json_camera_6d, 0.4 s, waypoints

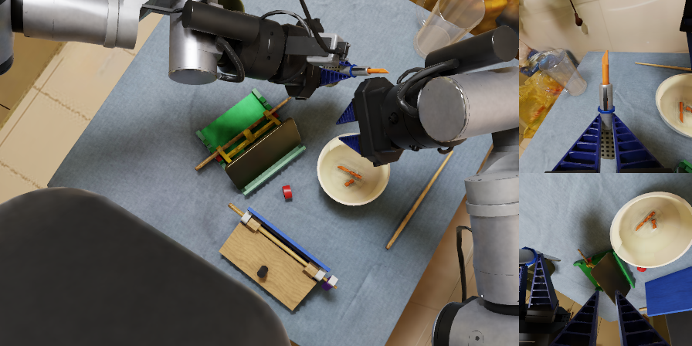R 136 -69 741, -29 -1 96, 18 98 7, 23. L 147 -173 773, 87 7 49, -13 99 9, 16. Camera 904, 0 -17 -99
{"right": {"position": [0.136, -0.069, 0.741], "rotation": [0.939, -0.190, 0.286, 0.178, 0.982, 0.066], "gripper": 0.023}, "left": {"position": [0.147, -0.173, 0.773], "rotation": [0.475, 0.147, -0.868, -0.134, 0.987, 0.094], "gripper": 0.016}}

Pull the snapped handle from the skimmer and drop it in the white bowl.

{"right": {"position": [0.205, -0.152, 0.685], "rotation": [0.937, -0.169, 0.307, 0.085, 0.960, 0.268], "gripper": 0.022}, "left": {"position": [0.147, -0.173, 0.773], "rotation": [0.474, 0.147, -0.868, -0.134, 0.987, 0.094], "gripper": 0.000}}
